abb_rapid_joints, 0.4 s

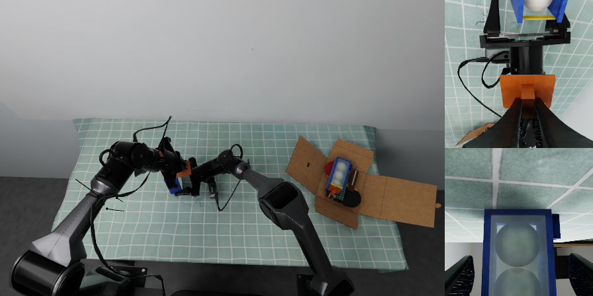R joints 37 141 -102 76 52 68, 335 165 48, -15 85 -51, -98 -18 -1, 78. L joints -17 86 -71 -19 58 -115, 313 124 230, 25 -37 -90, 96 23 17, 9. Camera -7 -4 911, 50 1 -87, 3 -100 0
T_ROB_R: MoveAbsJ [37.1,140.9,-102.4,75.6,52.1,68.5], vmax, fine, tool0;
T_ROB_R: g_MoveTo 78.3;
T_ROB_L: MoveAbsJ [-16.7,85.6,-71.1,-18.7,58.4,-114.9], vmax, fine, tool0;
T_ROB_L: g_MoveTo 9.4;

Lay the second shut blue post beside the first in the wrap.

T_ROB_R: MoveAbsJ [37.3,141.3,-102.8,75.7,51.9,68.7], vmax, fine, tool0;
T_ROB_R: g_MoveTo 74.4;
T_ROB_L: g_MoveTo 0.0;
